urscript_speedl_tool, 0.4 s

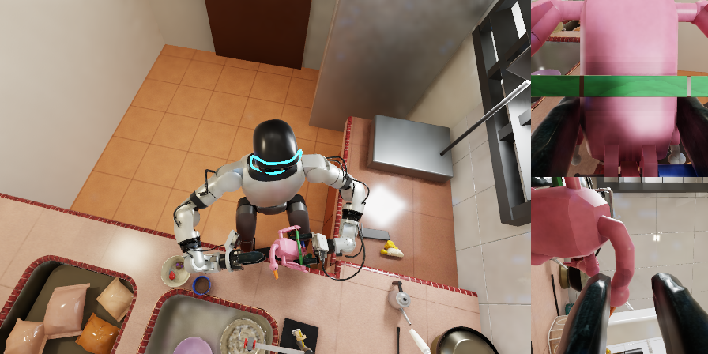R -14 835 122, 98 -19 9, -19 -98 -2, 26. L 101 918 155, -98 16 -10, -9 10 99, 62. Camera 1127, 0 90 43, 100 0 0

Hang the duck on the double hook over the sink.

speedl(in_tool([0.000, -0.001, 0.000, 0.00, 0.00, 0.01]), a=5) # right
rq_move(162) # right
speedl(in_tool([0.002, 0.000, 0.000, 0.00, 0.00, 0.00]), a=5) # left
rq_move(179) # left
